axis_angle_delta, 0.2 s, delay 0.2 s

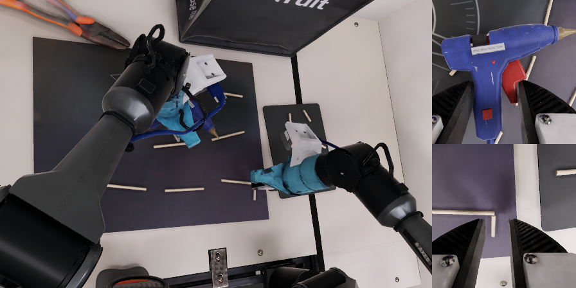R 202 -250 39, -2 0 -100, -8 -100 1, 24. L 334 -44 58, -1 -38 -93, -89 -42 18, 45. Camera 153 195 720, 17 -44 -88, -9 -90 43

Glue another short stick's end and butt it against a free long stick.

right position: 0.7 -1.6 0.5; rotation: 0.01 -0.01 1.00 20.2; gripper: 2.4
left position: 0.0 0.0 0.0; gripper: 0.0
